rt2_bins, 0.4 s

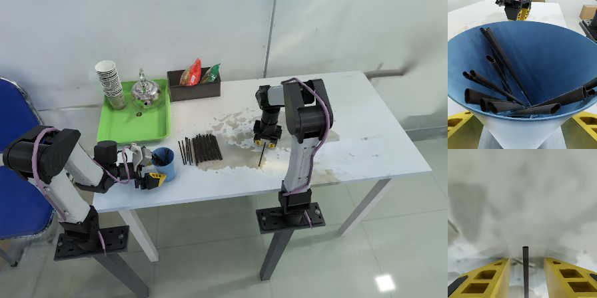R 299 -293 12, 0 0 -100, -40 -92 0, 30. L 209 97 51, 17 -94 -29, -98 -19 4, 69. Camera -357 -40 851, 61 -9 -79, -13 -99 1

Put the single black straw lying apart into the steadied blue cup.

0 132 128 134 127 127 129 188 128 128 128 128 128 128 80
